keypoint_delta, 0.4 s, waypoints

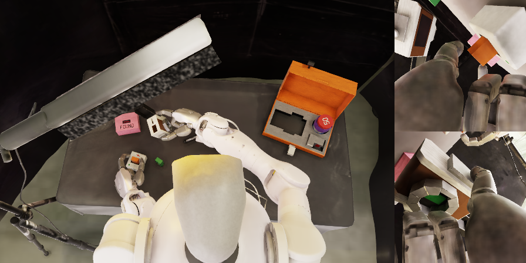R -143 1141 430, -80 52 -29, 35 2 -94, 78, tips -49 -60 200, -48 -154 197, -18 -80 97, 2 -80 89, 20 -86 80. L -257 1208 325, 26 49 83, -96 1 29, 43, tips -44 77 198, -40 129 199, -16 78 99, 5 79 94, 23 83 83. Camera 1272, -1 94 34, 100 1 0

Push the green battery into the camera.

R500500500504500489496499512t500501500i500500500 L534480489551502494546500461t500501500i500499500m500500500r500500500
